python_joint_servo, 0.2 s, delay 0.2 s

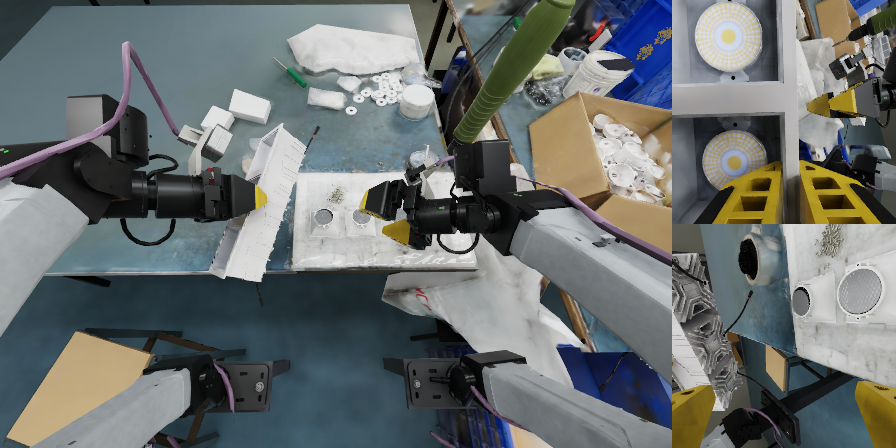R joints 6 76 44 -27 -50 32, 273 -76 139, 25 80 -55, -7 -55 -83, 94. L joints 6 73 61 -57 54 6, 272 124 216, 30 -78 -55, -32 -63 71, 8. Camera 58 4 556, 44 -1 -90, -1 -100 0
right.servo_j([0.104, 1.329, 0.772, -0.480, -0.873, 0.556])
right.gripper.move(0.094)
left.servo_j([0.108, 1.281, 1.071, -0.988, 0.937, 0.098])
left.gripper.move(0.008)

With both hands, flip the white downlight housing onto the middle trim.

right.servo_j([0.023, 1.341, 0.638, -0.063, -1.178, 0.785])
left.servo_j([0.039, 1.211, 0.813, -0.383, 1.195, -0.603])
left.gripper.move(0.000)
